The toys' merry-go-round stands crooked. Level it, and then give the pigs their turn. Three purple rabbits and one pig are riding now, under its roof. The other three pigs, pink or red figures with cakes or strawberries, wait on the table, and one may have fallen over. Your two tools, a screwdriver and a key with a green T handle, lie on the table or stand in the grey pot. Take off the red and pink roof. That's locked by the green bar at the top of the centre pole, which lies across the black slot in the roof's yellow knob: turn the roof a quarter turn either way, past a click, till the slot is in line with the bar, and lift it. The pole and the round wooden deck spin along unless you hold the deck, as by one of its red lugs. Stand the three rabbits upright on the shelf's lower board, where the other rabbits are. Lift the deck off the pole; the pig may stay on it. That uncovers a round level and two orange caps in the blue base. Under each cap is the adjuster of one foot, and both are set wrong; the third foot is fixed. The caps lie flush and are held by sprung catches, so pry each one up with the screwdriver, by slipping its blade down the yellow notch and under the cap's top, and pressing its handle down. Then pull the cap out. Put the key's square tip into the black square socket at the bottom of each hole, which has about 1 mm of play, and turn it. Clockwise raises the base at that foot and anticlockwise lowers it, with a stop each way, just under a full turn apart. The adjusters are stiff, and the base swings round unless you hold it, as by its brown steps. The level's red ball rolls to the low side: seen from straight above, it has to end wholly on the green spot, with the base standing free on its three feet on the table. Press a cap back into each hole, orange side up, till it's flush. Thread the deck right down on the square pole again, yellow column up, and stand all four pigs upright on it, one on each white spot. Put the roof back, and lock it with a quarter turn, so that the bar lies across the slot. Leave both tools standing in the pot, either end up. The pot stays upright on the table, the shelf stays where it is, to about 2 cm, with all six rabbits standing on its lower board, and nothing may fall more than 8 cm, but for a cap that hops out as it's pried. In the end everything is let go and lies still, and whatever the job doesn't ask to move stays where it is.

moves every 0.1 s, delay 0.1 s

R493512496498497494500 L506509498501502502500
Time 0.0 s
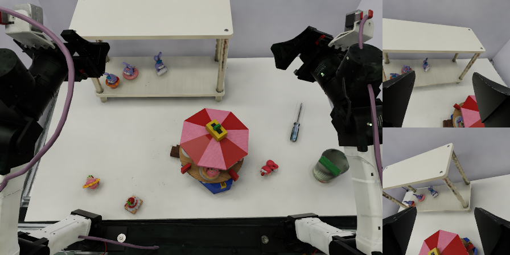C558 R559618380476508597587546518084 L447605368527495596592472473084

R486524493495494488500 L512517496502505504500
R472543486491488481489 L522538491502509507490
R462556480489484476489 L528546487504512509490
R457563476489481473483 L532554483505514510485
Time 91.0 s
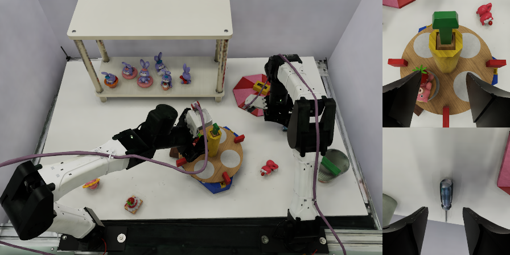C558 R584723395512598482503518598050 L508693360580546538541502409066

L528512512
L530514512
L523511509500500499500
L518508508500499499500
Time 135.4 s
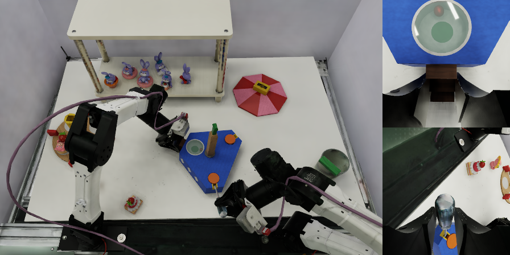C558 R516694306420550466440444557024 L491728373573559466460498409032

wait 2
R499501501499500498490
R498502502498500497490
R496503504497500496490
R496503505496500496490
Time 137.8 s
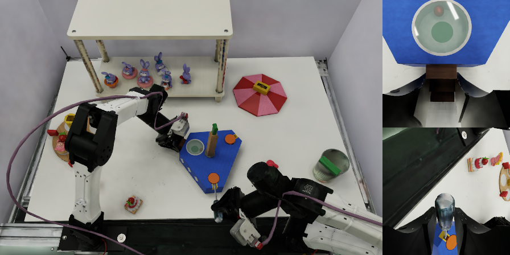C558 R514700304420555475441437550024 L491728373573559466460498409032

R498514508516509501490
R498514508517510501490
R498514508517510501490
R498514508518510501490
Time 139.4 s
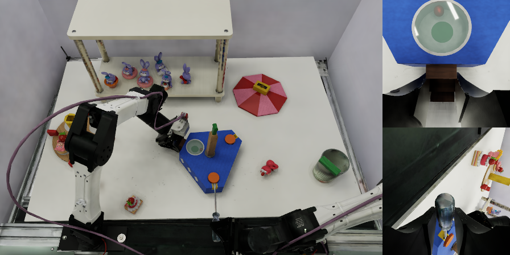C558 R514715298421561505441421516024 L491728373573559466460498409032

R500501500501506502490
R501501496500508502490
R503498490499506500490
R504493488497505500490
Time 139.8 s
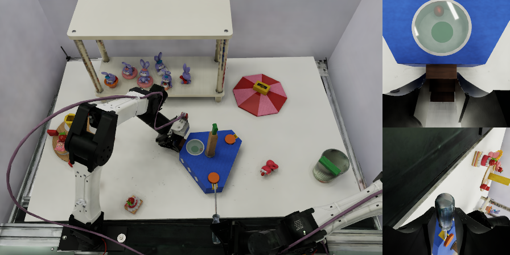C558 R514716295421561506440421513024 L491728373573559466460498409032

R503482489493504500490
R502473491490504501490
R498467496492504503490
R494466497493503506490
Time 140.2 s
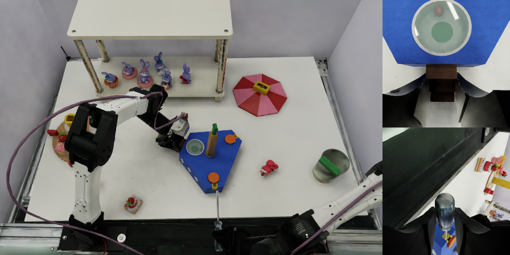C558 R515712291423563502438424520024 L491728373573559466460498409032

R495475500496503505490
R496483502498503504490
R497486503499503504490
R497487504500503504490
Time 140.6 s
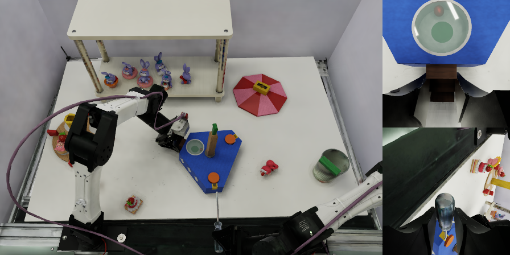C558 R515710290422563500438424522024 L491728373573559466460498409032

R496486503500503505490
R495485503500503505490
R495486503500503505490
R496489503500502504490
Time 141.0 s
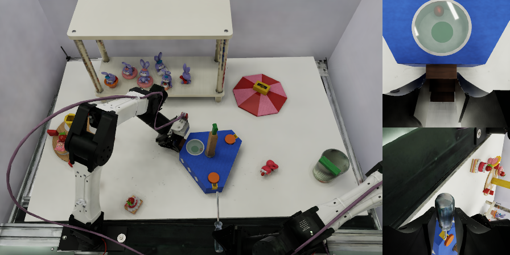C558 R514708290421562500440424523024 L491728373573559466460498409032

R498494503500502503490
R499497502
R499498502
hold
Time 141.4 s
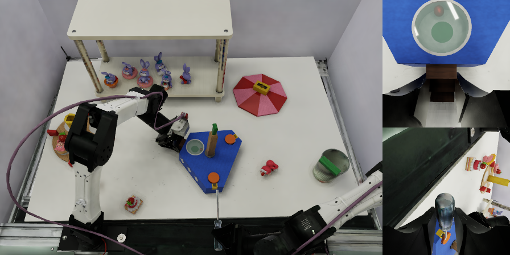C558 R514706291420560501442422524024 L491728373573559466460498409032

hold
hold
R501495511498504503490 L500500500500500500532
R503489523497509504490 L500500500500500500532
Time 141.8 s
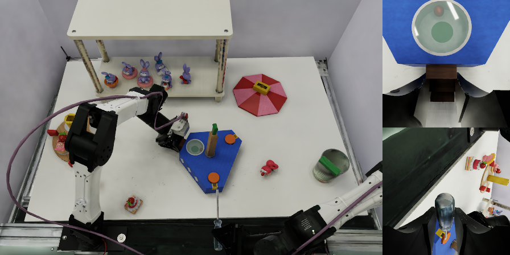C558 R514706291420560502442422524024 L491728373573559466460498409036

R506480543493518509490 L492490496498500501526
R508475555491524512490 L483480491495501502500
R511473559490526513490 L476470493496502504500
R511474557489525513490 L473461494499504505500
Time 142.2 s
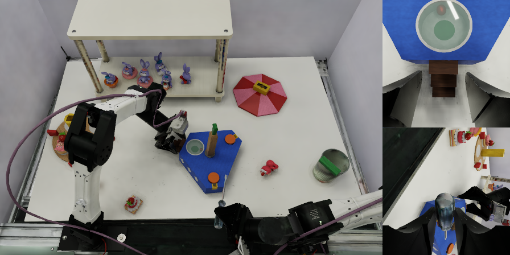C558 R517697310415548522465417544024 L488724375573559467460497408063

R513478553489523513490 L478461485506509509500
R513477550489522516490 L482464474511514515500
R516476547490521518490 L494471461517520521500
R518474545490520519490 L504477457522525525500
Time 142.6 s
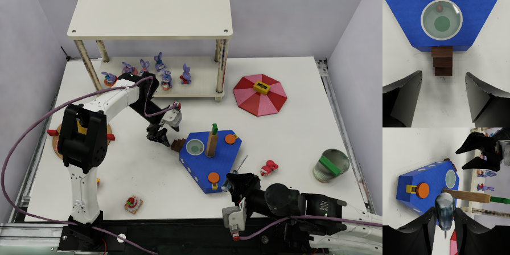C558 R525691331422540548494419558024 L484713374567567468454503411063

R524473542491521520490 L515487449523529527495
R528472540491521521490 L516495446523529529495
R533474535492520522490 L512500446523528531494
R536476532492520522490 L508502447523527531500
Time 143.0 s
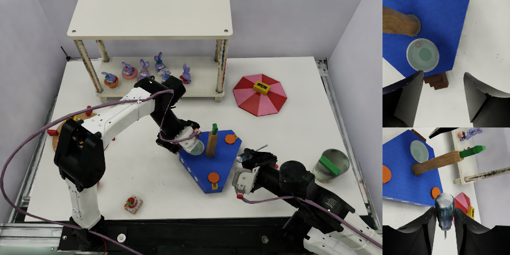C558 R538683348435531569528425560024 L496706358542586469427512433058

R541477528493520522490 L510504456524526531500
R541476523494519522490 L514504466525526529500
R543475519495518523490 L522504482524524525500
R545476516495518523490 L527511492522521523500
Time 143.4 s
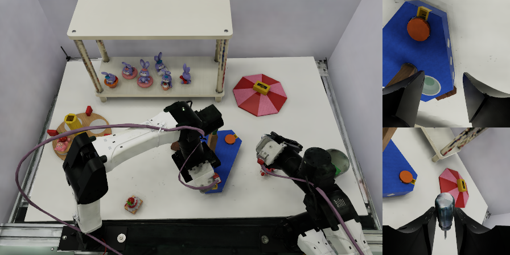C558 R558676358456523587560436548024 L507703342517597482408509462056

R547477512496518523490 L523518499518517521500
R548477508497518523490 L517518501516515520500
R551479503497519523490 L510512501513511515500
R554481500498520524490 L507508500510509511500
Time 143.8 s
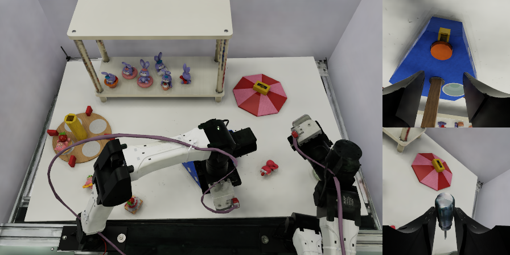C558 R581669361481518597584451525024 L519707341504600495403502476056

R554486495498520524490 L498507501507506509500
R553493492497520524490 L494507501505505509500
R543499492497516521490 L491508502504504509500
R534503492498512519490 L491508502503503508500
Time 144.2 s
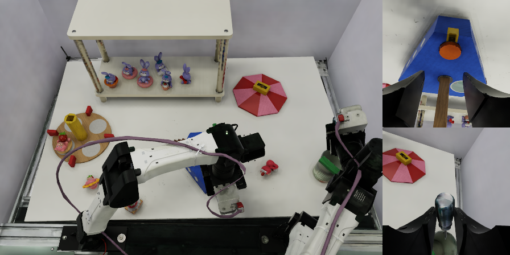C558 R604663358510516598595469495024 L520706340502600498402502479056

R521507494498507515490 L491508501503503508500
R512508495498503512490 L492508501503503508500
R502505498499499508490 L493508500502503507500
R496503500499497506490 L495506499501502505500
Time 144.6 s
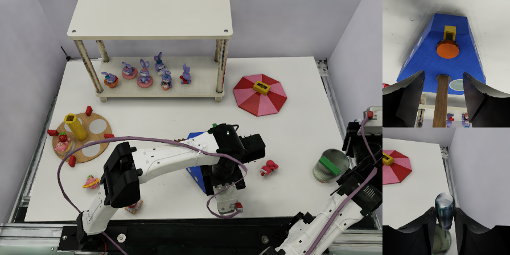C558 R613665356519519596596479485024 L519708341497600500402497481056

R492504502499496505490 L497502500
R491504502499495504490 L498499500
R492504502499495504490
R493504502499496503490
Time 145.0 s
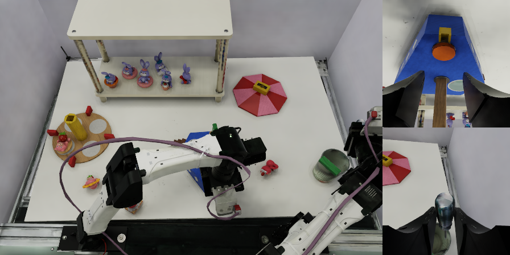C558 R612665356519519596597480485024 L518709341495600501402495482056

R494504502499496503490
R495503501499497502490
R497502500
hold
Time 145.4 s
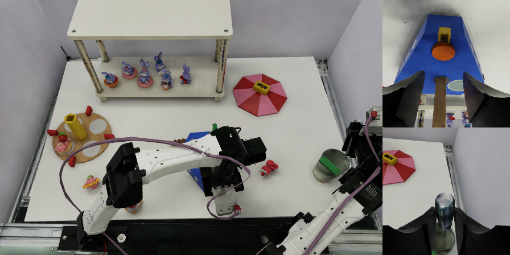C558 R611666356515520597598483488024 L518709341495600501402495482056

hold
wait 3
R505505503497501502490 L503507498
R509511506493502506490 L506515496499499497500
R511519506494501505490 L506520495
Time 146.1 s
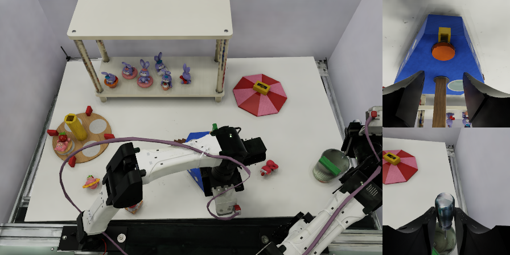C558 R611666357514522597598484489024 L519709341495600501402495482056

R511527504496501502490 L505524494499500498500
R507540499 L506519495
R506551496 L506517497500499497500
R505553494 L503516497
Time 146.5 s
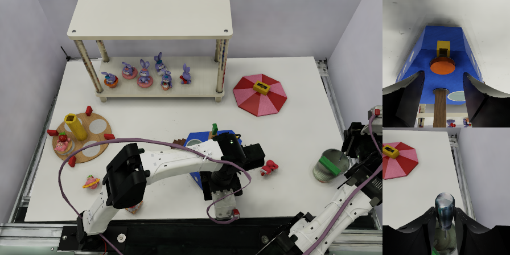C558 R614678358513528595599490489024 L518716340494600500402494483056

R505548495501500497490 L501514497499499499500
R504536497501499496490 L501510497
R502528498501499496490 L501506498
R502521498501499497490 L501506498
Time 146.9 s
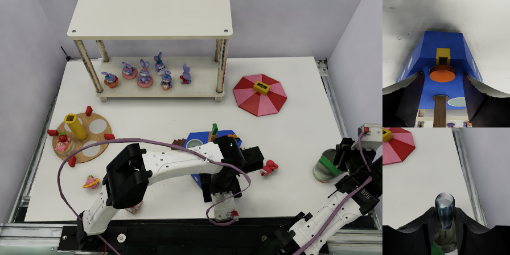C558 R615691356514530594599491488024 L518718339494600500402494483056

R501521497 L501506498
R500516498 L501506498
R499511499 L501506498
R499506500 L501506498
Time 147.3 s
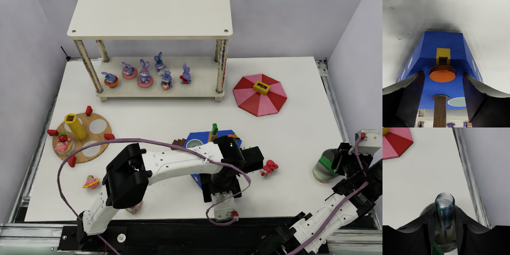C558 R615695355514530594599492488024 L518718339494600500402494483056

R499505500 L501506498
R498506499 L501506498499499500468
R498507499 L500506497499499500468
R498506499 L500506497499499500477
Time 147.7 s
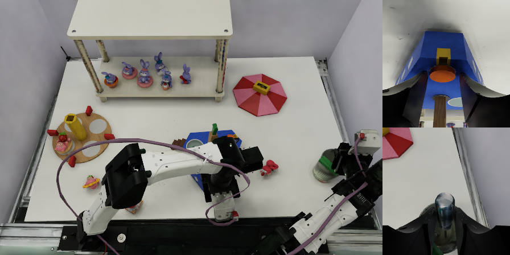C558 R615696355514529595599490488024 L518718339494600500402495483035

R500504500 L500506497499499500489
L500506498499499500489
L500506498499499501489
R500500500500500500527 L500506497
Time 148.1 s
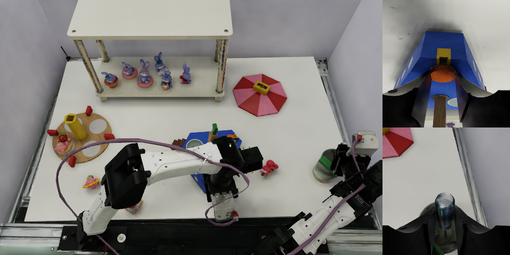C558 R615696355514528595599488489024 L518718339495600501402495482035

R500501499499500501527 L500506497
R499501499499500501524 L500506498
L500506498
L500506497
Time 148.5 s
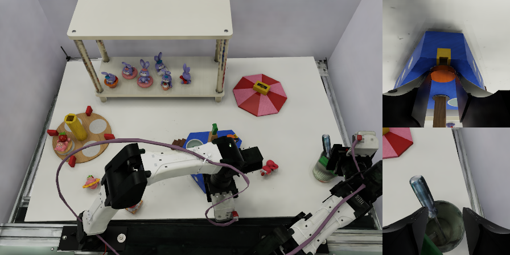C558 R615695355514528595599488489050 L518718339495600501402495482035

L500506497
L500506498
R490499489498498504500 L497499496498499502490
R482496479497496507500 L495493495498499503490
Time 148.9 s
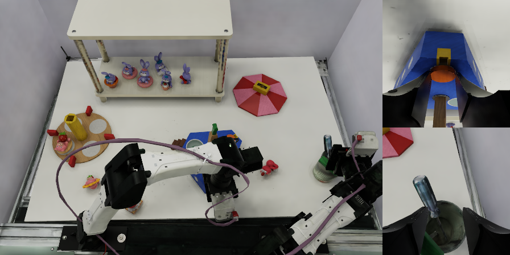C558 R614696355513529595599489489050 L518718339495600501402495482035

R484486471497498507500 L495486496498499503490
R488476470498501505500 L495480495498499503490
R490480480494505506500 L497471496498499503490
R489491489489508510500 L498467497
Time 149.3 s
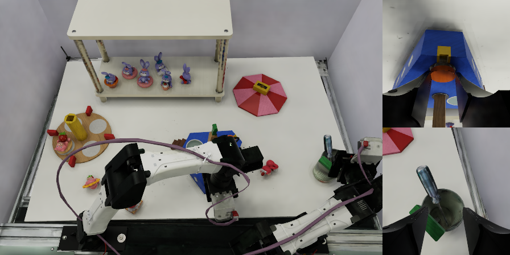C558 R614690345519531593598491483050 L518715339494600500402494482035

R483500500485509513500 L501471498500500501490
R484503505483512515500 L501479499500500501490
R484504507482515516500 L499490499
R487506507481518516500 L498495499
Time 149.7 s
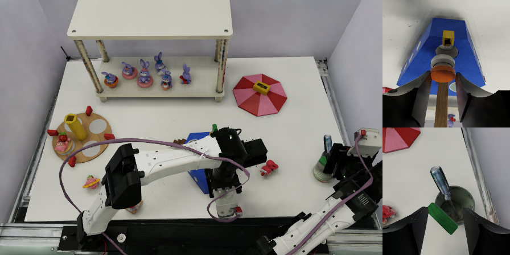C558 R606689348514544589599499485050 L520707339497600500402497482035

R485507508480521517500 L498497499
R484507509480523516500 L498498500
R476508512478525517505 L499498500
R471509515477527517505 L499498500
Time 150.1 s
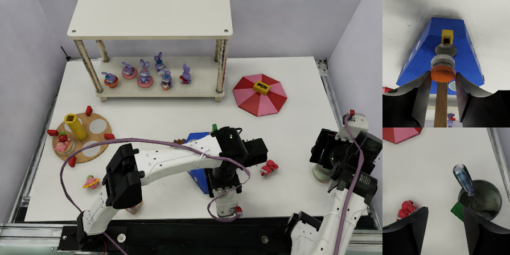C558 R596692353511564576597511477051 L519707339496600500402496482035

R459514520474529517505 L499498500
R450518523472531517500 L499498500
R440521524471532516500 L499498500
R436522523470532514500
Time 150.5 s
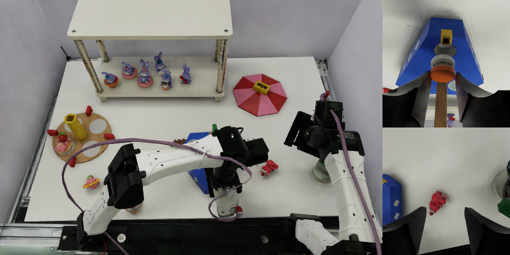C558 R577699362505586551590519459055 L519707339495600499402495482035

R434521522471531512500
R432517522472529511500
R437515521475526509500
R440515517476523509500
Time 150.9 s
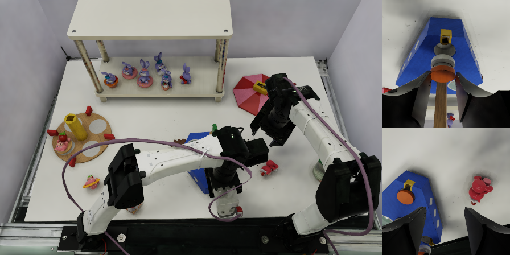C558 R555707372501597522577513437055 L519707339494600499402494482035

R450512512480519507500
R457510508483516505500
R470507504488511503500
R478505502491507501500
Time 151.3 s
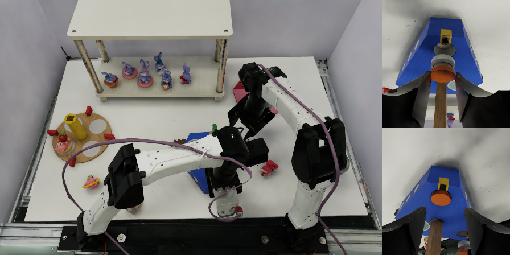C558 R539711379495600508567509426055 L519707339494600499402494482035

R489502498494505499500
R496500496496504498500
R499499494496503498500
R501499493497502497500
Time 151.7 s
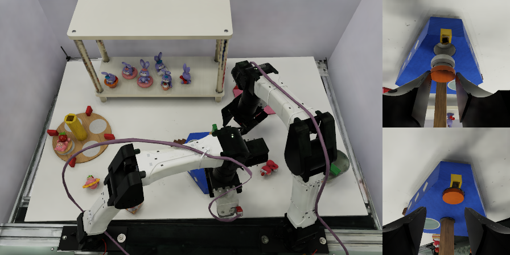C558 R537712380493600505564508424055 L519707339494600499402494482035

R501499494497502497500
R501500495498502497500
R501500496498501497500
R501501498
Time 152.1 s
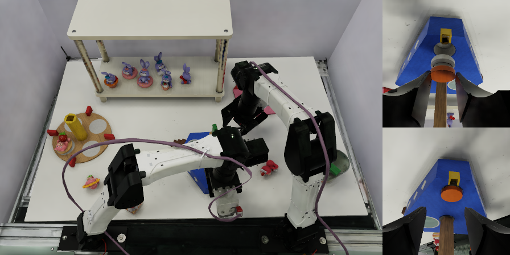C558 R536712378494600503564506423055 L519707339494600500402494482035

R502501499
R503501500
R503501500
hold
